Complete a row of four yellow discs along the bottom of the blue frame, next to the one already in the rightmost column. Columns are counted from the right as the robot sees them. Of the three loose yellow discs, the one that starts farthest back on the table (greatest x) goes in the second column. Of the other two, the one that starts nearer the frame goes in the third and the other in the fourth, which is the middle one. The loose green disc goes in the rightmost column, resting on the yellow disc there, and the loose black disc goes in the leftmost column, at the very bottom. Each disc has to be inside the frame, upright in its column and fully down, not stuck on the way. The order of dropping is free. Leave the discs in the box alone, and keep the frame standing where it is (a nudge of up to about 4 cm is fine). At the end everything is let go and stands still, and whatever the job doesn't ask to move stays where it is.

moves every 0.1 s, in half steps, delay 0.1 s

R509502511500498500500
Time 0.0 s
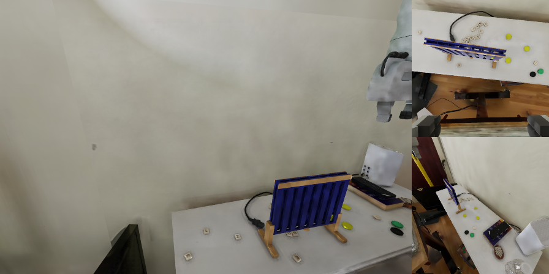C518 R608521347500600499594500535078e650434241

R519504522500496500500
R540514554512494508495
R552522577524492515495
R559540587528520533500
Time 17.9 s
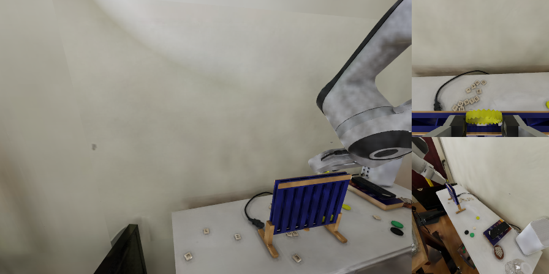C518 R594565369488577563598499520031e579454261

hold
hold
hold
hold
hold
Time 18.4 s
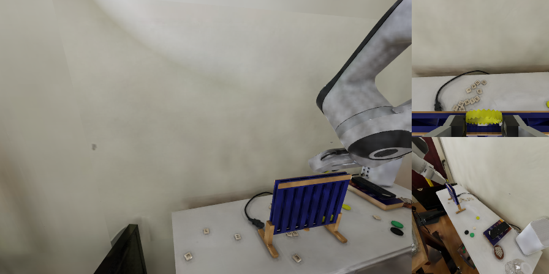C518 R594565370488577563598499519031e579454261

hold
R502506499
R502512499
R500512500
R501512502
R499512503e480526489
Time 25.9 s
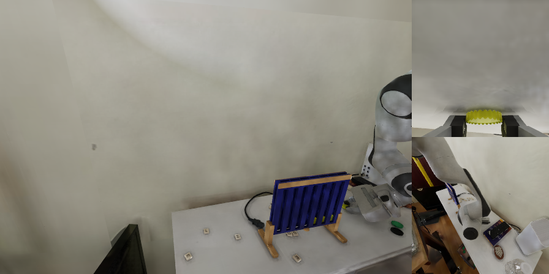C518 R655631407432564536453500412031e632498351

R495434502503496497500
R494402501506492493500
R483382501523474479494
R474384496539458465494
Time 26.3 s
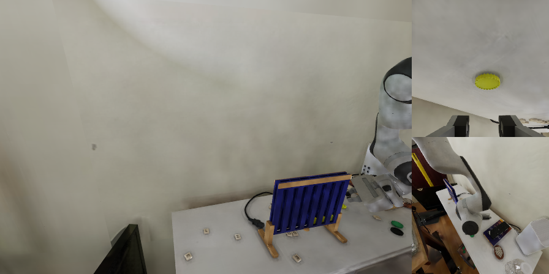C518 R654617408433565536459508409023e630488349

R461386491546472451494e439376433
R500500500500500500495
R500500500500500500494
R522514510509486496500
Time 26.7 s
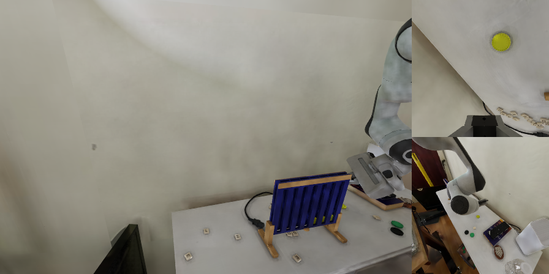C518 R650604408439570538475529408003e622471341

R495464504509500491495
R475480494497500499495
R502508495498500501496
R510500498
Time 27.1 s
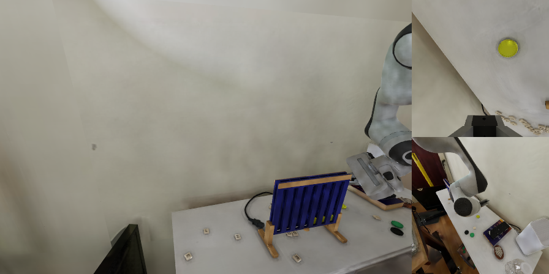C518 R650603409441570539479533408000e623473342

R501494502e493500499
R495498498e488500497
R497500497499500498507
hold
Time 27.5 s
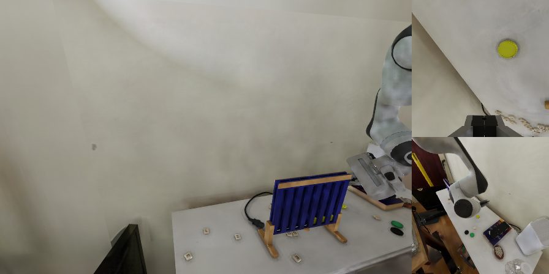C518 R651602409440570539479533408000e623474343

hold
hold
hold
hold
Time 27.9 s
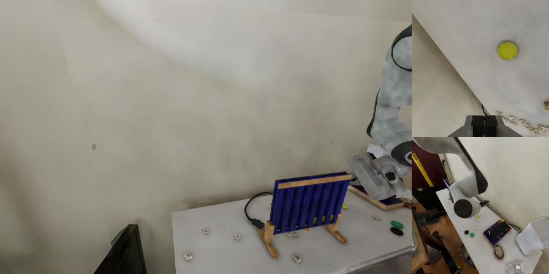C518 R651602409440570539479533408000e623474343

hold
R499512498495504504540
R500524496493508508540
R502550490480518520537
R504566489471526528515
R506564493470524527500
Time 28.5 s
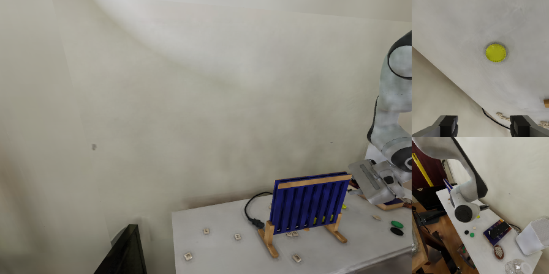C518 R651609407437568538466520408048e624479345

R505552496473520523500
R498530501482512515500
R500524500492506506500
R501510502
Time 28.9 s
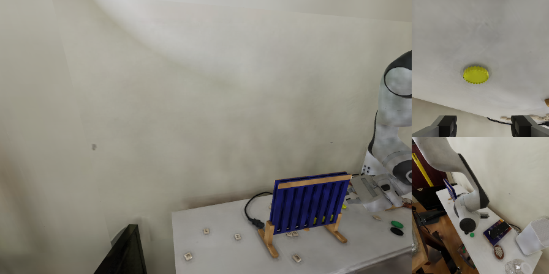C518 R652619406433565535454500411049e629487349

R499502503
Re511494500
Re511494500
hold
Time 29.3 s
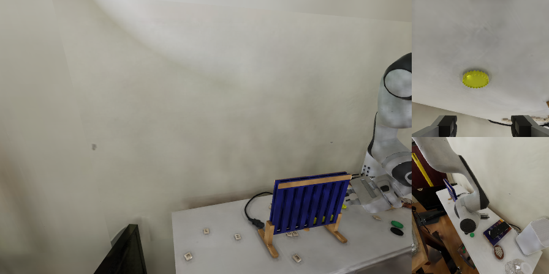C518 R652620406433565535453499412049e630488349

hold
hold
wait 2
R495514502
R487526506
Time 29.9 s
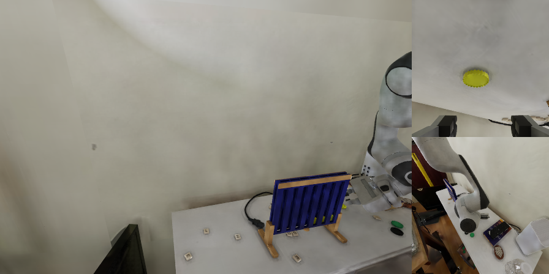C518 R651620406433565535453499412049e630488349

R484536507
R486536508
R494526505
R499520503
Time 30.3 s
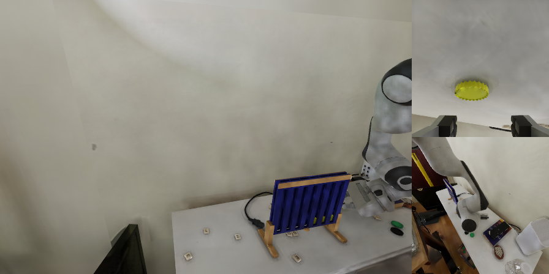C518 R648626407433565535453499412049e630492350

R501514502501500502495
R501510502501500502495
R501506502500500500494
R500502500500500500494
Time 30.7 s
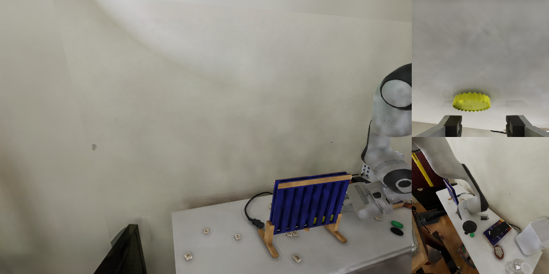C518 R648629407433565535453499412042e631495351

R500502500500500500494
R500502500500500500494
R500502500500500500494
R500502500500500500494
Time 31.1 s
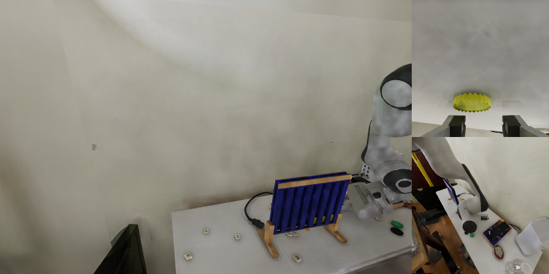C518 R648629407433565535453499412026e631495351

R500500500500500500494
R500500500500500500494
R500500500500500500494
R500500500500500500495
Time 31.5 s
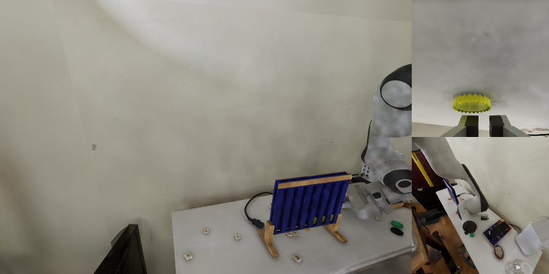C518 R648629407433565535453499412014e631495351

R500500500500500500494
hold
R500500500500500500496
R500500500500500500495
